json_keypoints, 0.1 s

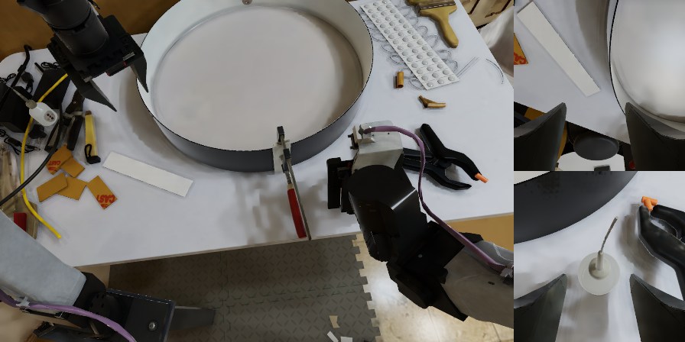R 307 -77 44, 87 22 -45, 26 -97 3, 63. L 345 320 175, 12 15 -98, 74 -68 -1, 59. Camera 58 5 560, 41 16 -90, 18 -98 -9
{"right": {"points": [203.2, -102.9, 97.5, 296.6, -36.9, 42.5, 317.7, -116.8, 44.6]}, "left": {"points": [330.7, 302.5, 293.2, 374.4, 293.3, 175.0, 316.5, 346.6, 175.7]}}

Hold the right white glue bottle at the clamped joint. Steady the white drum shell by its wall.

{"right": {"points": [175.3, -113.7, 123.5, 269.6, -47.9, 70.0, 290.0, -127.7, 71.2]}, "left": {"points": [330.7, 302.5, 293.2, 374.7, 293.0, 175.0, 316.2, 346.9, 175.7]}}
